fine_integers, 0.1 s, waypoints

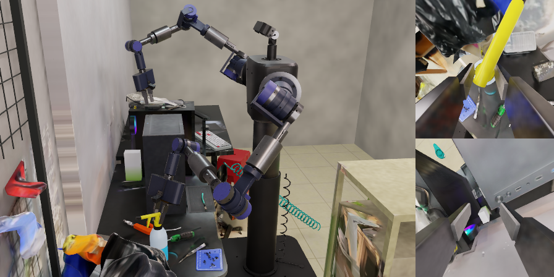R 531 -384 535, -17 0 -99, 49 87 -8, 44. L 487 404 251, 29 32 -90, 74 -68 -1, 30. Camera 431 1775 1091, -10 -93 -34, -99 11 0
53149,-38439,53535,-7680,-28786,661,4435,48652,40398,25095,-26520,-11654,-5979,2965

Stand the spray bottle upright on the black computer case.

52882,-38379,53299,-7638,-28711,697,4524,50716,37344,25909,-27143,-10621,-5708,0
